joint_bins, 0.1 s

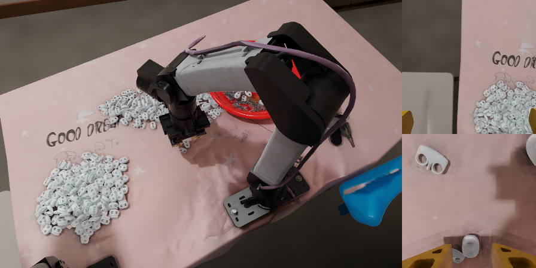R joints 27 89 48 -50 0 32, 209 -121 22, -1 0 -100, -8 -100 0, 29. L joints 12 78 99 -83 6 11, 282 272 305, 49 0 -87, 0 -100 0, 94. Camera -120 0 699, 42 -21 -88, -44 -90 0

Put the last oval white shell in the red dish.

128 130 127 131 128 130 81 128 128 128 128 128 128 255
